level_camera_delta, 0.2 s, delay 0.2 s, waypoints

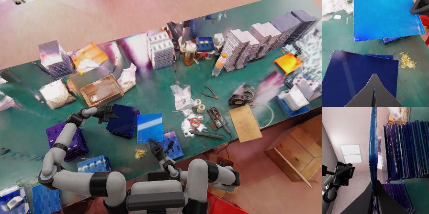R -62 1131 247, -57 4 82, 0 100 -5, 3. L -263 1046 365, 74 67 -2, -3 0 -100, 0. Camera 1354, 0 92 38, 100 0 0

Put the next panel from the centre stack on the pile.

R550524484499494499497 L500500500
